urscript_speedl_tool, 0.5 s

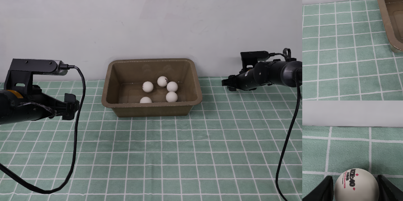R 292 528 575, -3 78 62, 100 0 5, 38. L -237 366 344, 8 71 70, 99 -1 -11, 99. Camera 557, -2 72 69, 100 3 0

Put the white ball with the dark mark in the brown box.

speedl(in_tool([0.033, -0.018, -0.059, 0.01, 0.00, -0.01]), a=5) # right
rq_move(169) # right
speedl(in_tool([0.000, 0.000, 0.000, 0.00, 0.00, 0.00]), a=5) # left
rq_move(0) # left
